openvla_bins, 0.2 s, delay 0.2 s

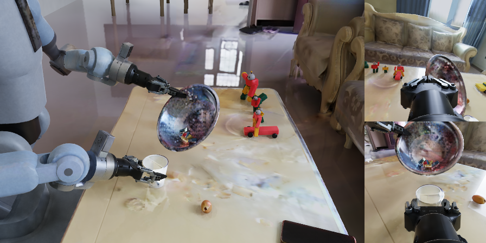R -74 147 1000, 65 17 74, 65 37 -66, 68. L 5 -82 1068, 92 38 -3, -16 32 -93, 5. Camera 656, 0 -88 -48

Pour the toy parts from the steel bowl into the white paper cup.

128 128 128 128 128 128 163 125 132 124 127 129 129 0
